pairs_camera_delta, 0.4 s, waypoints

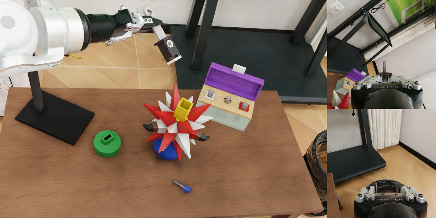R 589 80 980, 22 -24 95, 91 40 -11, 44. L -13 -172 696, 72 -23 65, 61 -24 -76, 7. Camera 1130, 16 -60 -79

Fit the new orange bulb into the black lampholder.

R: position x=-148 y=-28 z=+0 rotation rx=+8.5 ry=-5.1 rz=-8.8 grip=-8 | L: grip=-7
